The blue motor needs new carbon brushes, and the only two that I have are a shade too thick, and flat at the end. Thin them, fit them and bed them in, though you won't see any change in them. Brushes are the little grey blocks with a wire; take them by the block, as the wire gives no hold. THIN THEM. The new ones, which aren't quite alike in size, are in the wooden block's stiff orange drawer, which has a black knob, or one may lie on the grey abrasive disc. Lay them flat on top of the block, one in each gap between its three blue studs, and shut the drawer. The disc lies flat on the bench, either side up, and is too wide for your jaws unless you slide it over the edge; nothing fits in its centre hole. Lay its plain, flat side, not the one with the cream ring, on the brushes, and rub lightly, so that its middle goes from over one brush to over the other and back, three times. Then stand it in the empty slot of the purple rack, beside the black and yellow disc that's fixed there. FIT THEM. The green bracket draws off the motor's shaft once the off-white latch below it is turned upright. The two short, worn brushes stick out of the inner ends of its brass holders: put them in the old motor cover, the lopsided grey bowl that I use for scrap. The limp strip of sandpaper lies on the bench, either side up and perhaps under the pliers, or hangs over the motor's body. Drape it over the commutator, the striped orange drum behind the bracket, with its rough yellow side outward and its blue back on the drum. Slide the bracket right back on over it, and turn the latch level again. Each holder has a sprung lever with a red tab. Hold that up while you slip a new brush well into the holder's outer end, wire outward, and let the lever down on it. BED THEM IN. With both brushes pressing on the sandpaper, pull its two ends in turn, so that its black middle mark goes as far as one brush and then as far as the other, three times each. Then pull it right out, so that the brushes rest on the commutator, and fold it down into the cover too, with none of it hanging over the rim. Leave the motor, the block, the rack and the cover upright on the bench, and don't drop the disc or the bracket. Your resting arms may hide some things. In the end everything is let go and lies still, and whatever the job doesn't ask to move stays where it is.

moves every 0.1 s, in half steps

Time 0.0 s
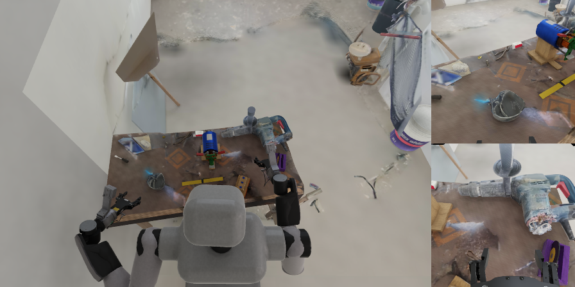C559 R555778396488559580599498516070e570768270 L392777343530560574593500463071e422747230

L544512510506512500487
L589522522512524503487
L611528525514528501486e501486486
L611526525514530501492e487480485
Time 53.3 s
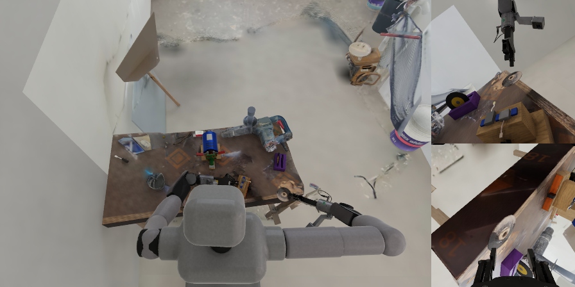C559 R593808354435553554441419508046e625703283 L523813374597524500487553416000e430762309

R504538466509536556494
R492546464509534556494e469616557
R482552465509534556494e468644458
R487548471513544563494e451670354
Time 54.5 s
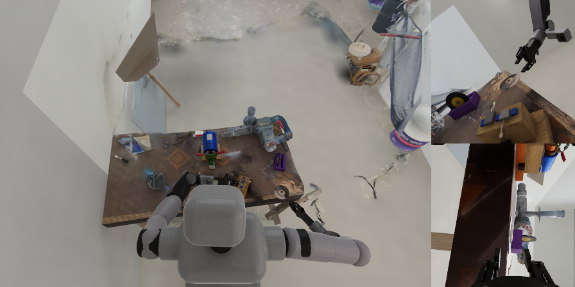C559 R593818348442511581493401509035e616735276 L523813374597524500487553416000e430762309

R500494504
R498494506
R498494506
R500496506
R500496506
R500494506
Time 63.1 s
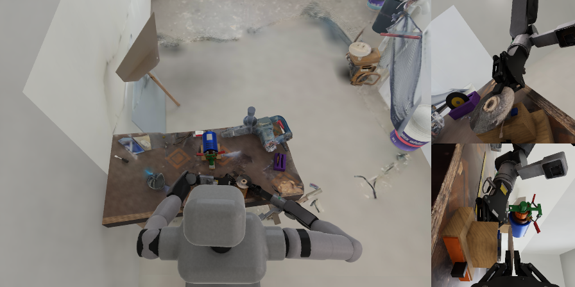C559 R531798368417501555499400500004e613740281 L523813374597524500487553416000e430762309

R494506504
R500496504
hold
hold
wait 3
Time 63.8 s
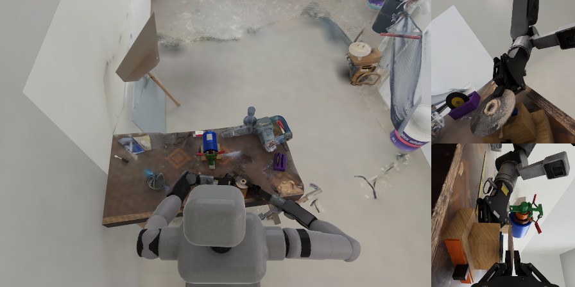C559 R531798368417501555499400500004e612741282 L523813374597524500487553416000e430762309

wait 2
R496504492502492500498
R495508484502484498498 L500502500
R495512484502484498498 L500504500
R495510486502486498498 L500506500
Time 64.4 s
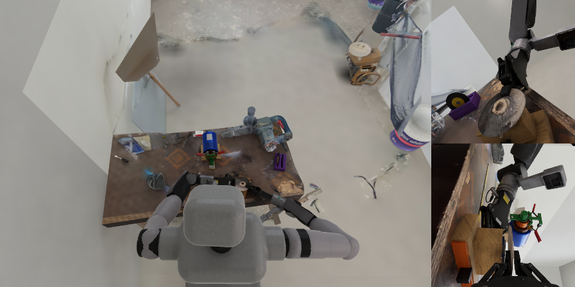C559 R530799365411501546498400498004e611741284 L524813374597523500487553416000e430762309

R496510492500492500498 L500508500
R500508498 L500506500
R498508500 L498506500
R498506500 L498506498
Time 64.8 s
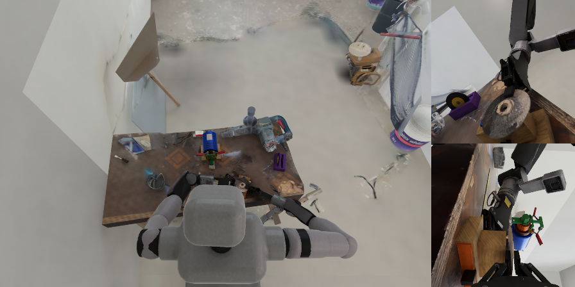C559 R530800364410500545499400498004e611742285 L524813374597523500487553416000e431761310

R498506498 L498504498
R500504498 L498504498
R500504498 L498504500
R500504498 L498504498
R500504498 L498504498
R500504498 L498504498
R500504498 L498504498
R500504498 L498504498
R500504498 L498504498
L498504498
L498504500
L498504500
hold
R500502500500498500498 L498504498
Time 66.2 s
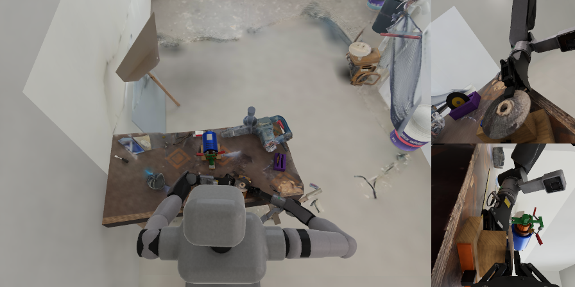C559 R530801364410500545499400497004e610742285 L524813374597523500487553416000e431761310

R500502500500498502498 L498506498
R504500510 L500506500
R507500520 L500506500
R511500531498502500498 L498506500
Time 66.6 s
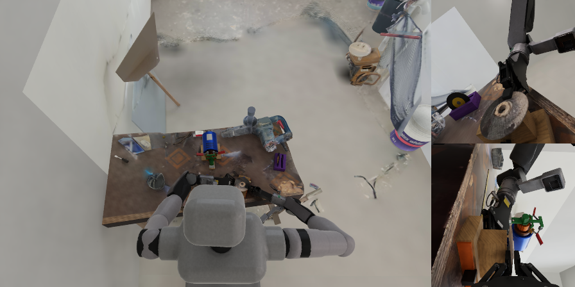C559 R530801365410499543500400498004e609743286 L524813374597523500488554416000e431761310

R512498537 L498506498
R514498537498502500498 L498506498
R514498535 L498504498
R513498529 L500504498
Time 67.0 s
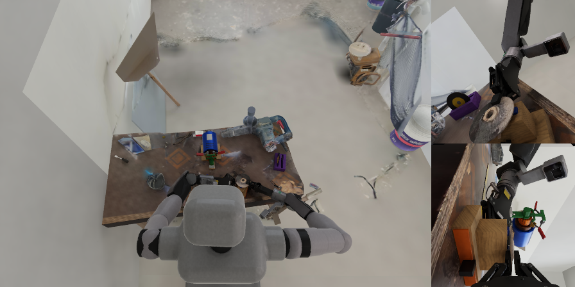C559 R532801372410499543501400500004e608745289 L524813374597523500488554416000e431761310

R509500520 L500504498
R504500508 L498504498
R502502500 L498504498
R499502488 L498504498
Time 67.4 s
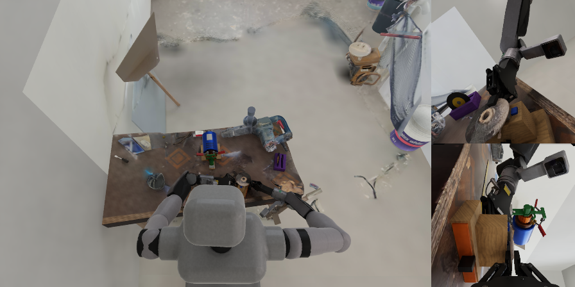C559 R532801373410499544501400499004e607745290 L524813374597523500488553416000e431761310

R495504480 L498504498
R491504470502500500498 L498504498
R490504465 L500504498
R488504463 L500504498
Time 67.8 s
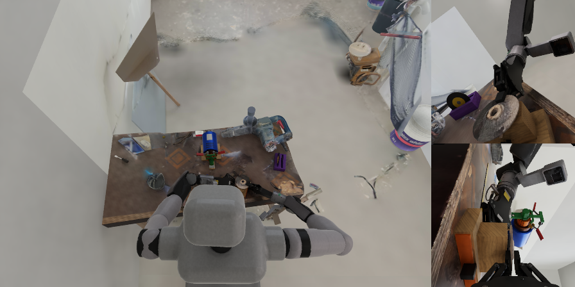C559 R531801369411498545501400497004e608744287 L524813374597523500488553416000e431761310

R490504465500498498498 L500504498
R491502474 L500504498
R495502480 L500504498
R498500492 L500504498
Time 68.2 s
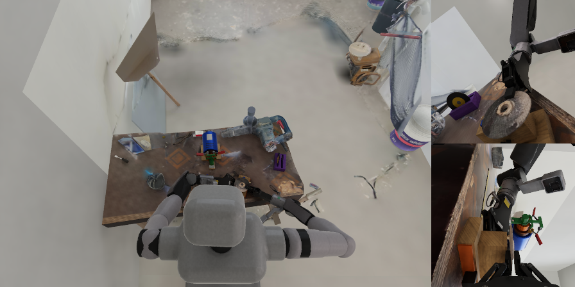C559 R530801365410498544500400497004e609743285 L524813374597523500488553416000e431761310

R500498500 L500504498
R503498512 L500504498
R507498522 L498504498
R513498531498500502498 L498504498
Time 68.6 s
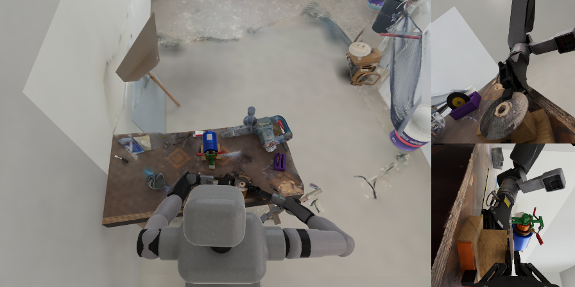C559 R530801366410499543501400498004e609744287 L524813374597523500488553416000e431761310

R514498535 L500504498
R512498535 L500504498
R513498533500502500498 L500504498
R509498524 L500504498e494496508
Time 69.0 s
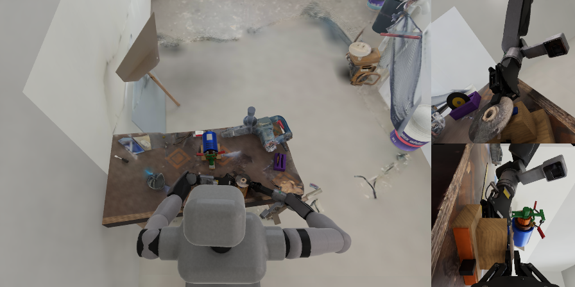C559 R532801372410498543502400500004e607745290 L524813374597522500488553416000e431761310

R507500520 L500504498e494496508
R504500508 L498504498
R502502498 L498504498
R497502488 L498504498
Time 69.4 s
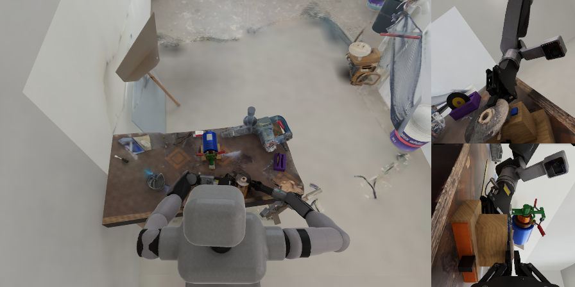C559 R532801373410498543502400499004e607745290 L524813374597523500488553416000e430761311

R493504478 L498504498
R491504470500500498498 L498504498
R490504463 L498504498
R490504463500500498498 L498504498
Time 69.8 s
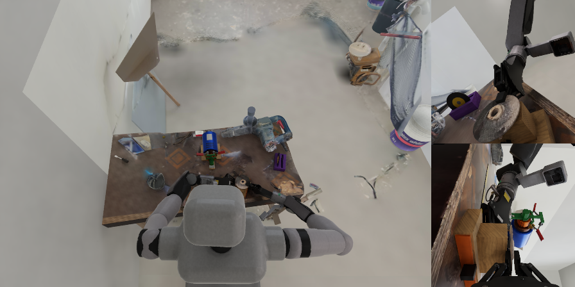C559 R531801368410498544501400497004e608744287 L524813374597523500488553416000e430761311

R489504467 L498504498
R493502474 L498504498
R495502480500498500498 L498504498
R498500492 L498504498
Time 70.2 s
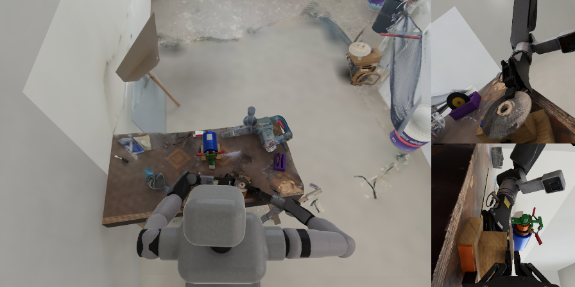C559 R530801364410498544500400497004e609743285 L524813374597523500488553416000e430761311

R500498500 L498504498
R503498512 L498504498
R507498522 L498504498
R511498531498502500498 L498504498
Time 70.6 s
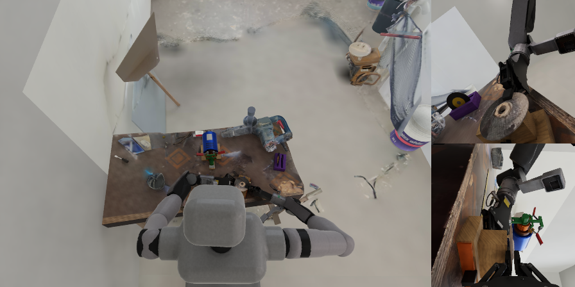C559 R530801366410498543501400498004e609744287 L524813374597523500488553416000e430761311

R514498535 L498504498
R514498537498502500498 L498504498
R514498537 L498504498
R513498529 L498504498
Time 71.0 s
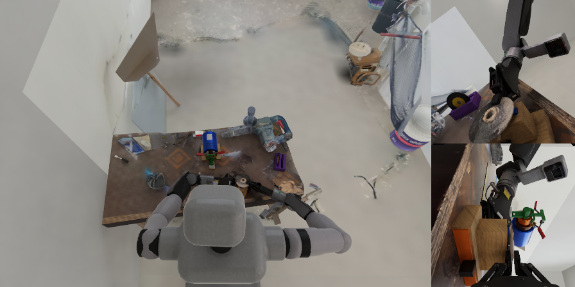C559 R532801372410499543501400500004e608745289 L524813374597523500488553416000e430761311

R509500520 L498504498
R504500508 L498504498
R502502500 L498504498
R499502488 L498504498
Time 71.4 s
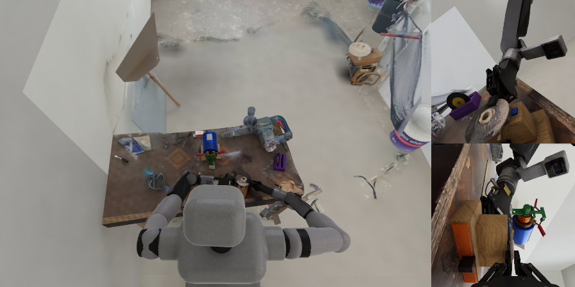C559 R532801373410499544501400499004e607745290 L524813374597523500488553416000e430761311

R495504478 L498504498
R491504470500500500498 L498504498
R490504465502498500498 L498504498
R490504463 L498504498
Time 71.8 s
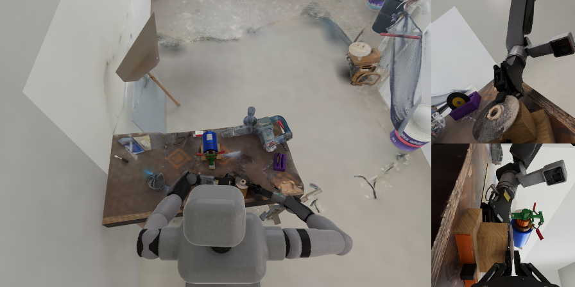C559 R531801368410498544501400497004e608744287 L524813374597523500488553416000e430761311

R490504465 L498504498
R491502476500500498498 L498504498
R495500484 L498504498
R498500490 L498504498
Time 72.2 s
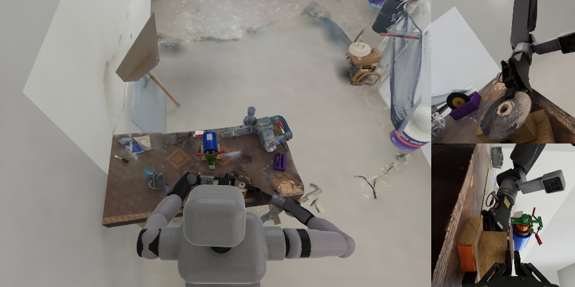C559 R530801365410498544500400496004e609743285 L524813374597523500488553416000e430761311

R500500496 L498504498
L498504498
L498504498
L498504498
L498504498
L498504498
L498504498
L498504498
L498504498
L498504498
L498504498
L498504498
R500500500498500498498 L498504498
R500502500 L498504498
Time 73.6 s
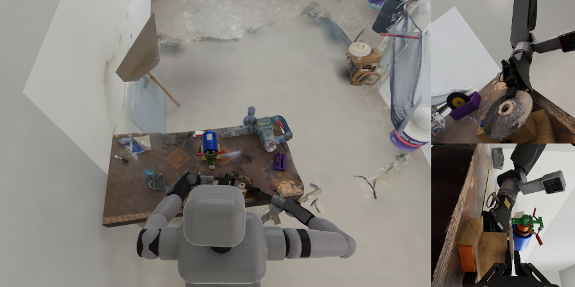C559 R530801364410499544500400498004e610743285 L524813374597523500488553416000e430761311

R500500502 L498504498
R502500504 L498504498
R505500516498500500498 L498504498
R509498528 L498504498
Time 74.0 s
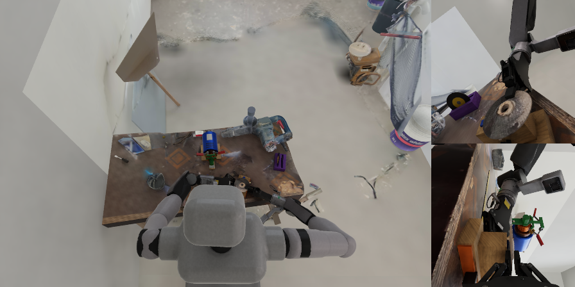C559 R530801364410500543500400499004e610743285 L524813374597523500488553416000e430761311

R514498539498502500498 L498504498
R516498543 L498504498
R514500541 L498504498
R512500537500502498498 L498504498
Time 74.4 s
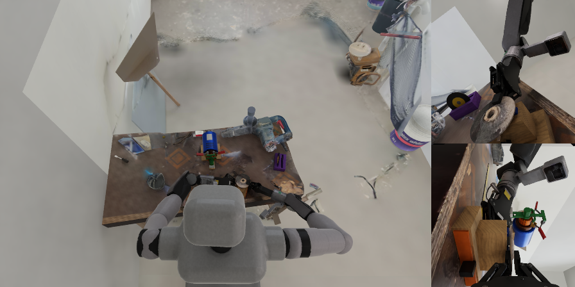C559 R531801371410500543500400501004e608744289 L524813374597523500488553416000e430761311

R509500524 L498504498
R507502514 L498504498
R502504498 L498504498
R499504488 L498504498
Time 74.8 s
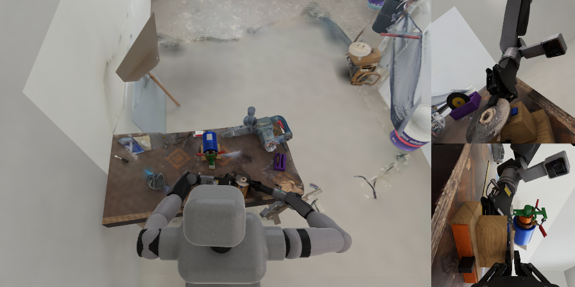C559 R532801372410500544500400501004e608744289 L524813374597523500488553416000e430761311

R493504476502500498498 L498504498
R490504465502500498498 L498504498
R488504463 L498504498
R488506463502498500498 L498504498
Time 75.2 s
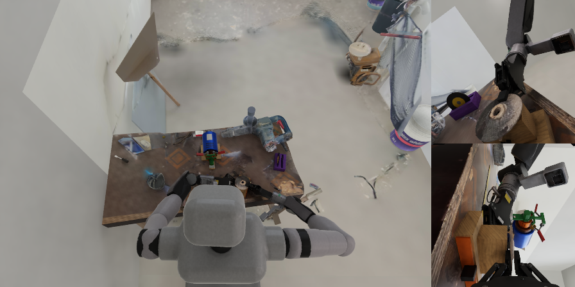C559 R531801367410500544499400499004e610743286 L524813374597523500488553416000e430761311

R491504472 L498504498
R493504478 L498504498
R496502492 L498504498
R500500502 L498504498
